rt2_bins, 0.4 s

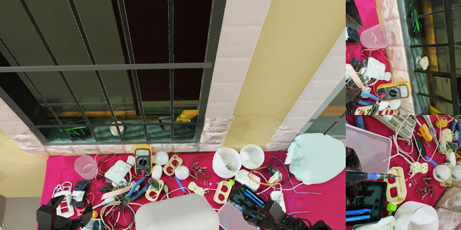R 244 -285 77, 42 51 -75, 78 -62 1, 16. L 277 329 234, 80 -23 -56, -28 -96 0, 92. Camera 7 0 1334, 47 -1 -88, -2 -100 -1

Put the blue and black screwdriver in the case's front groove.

0 129 110 128 144 118 116 255 128 128 128 128 128 128 0
